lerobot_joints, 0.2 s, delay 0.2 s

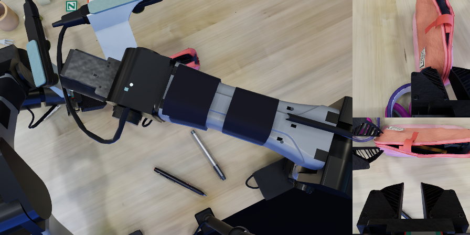R joints 45 108 99 -73 11 50, 297 3 150, 24 -3 -97, -10 -99 1, 31. L joints -4 128 87 -61 63 103, 361 58 62, -16 -87 -46, -99 17 1, 23. Camera 149 -2 764, 11 -5 -99, -43 -90 0
{"right_j1.pos": 45.1, "right_j2.pos": 107.5, "right_j3.pos": 98.7, "right_j4.pos": -73.2, "right_j5.pos": 10.7, "right_j6.pos": 50.0, "right_grip.pos": 32, "left_j1.pos": -3.6, "left_j2.pos": 128.1, "left_j3.pos": 87.0, "left_j4.pos": -61.4, "left_j5.pos": 62.5, "left_j6.pos": 103.5, "left_grip.pos": 24}

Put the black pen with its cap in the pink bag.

{"right_j1.pos": 50.4, "right_j2.pos": 98.1, "right_j3.pos": 84.9, "right_j4.pos": -71.5, "right_j5.pos": 9.2, "right_j6.pos": 49.2, "right_grip.pos": 33, "left_j1.pos": -3.6, "left_j2.pos": 128.1, "left_j3.pos": 87.0, "left_j4.pos": -61.4, "left_j5.pos": 62.5, "left_j6.pos": 103.4, "left_grip.pos": 0}
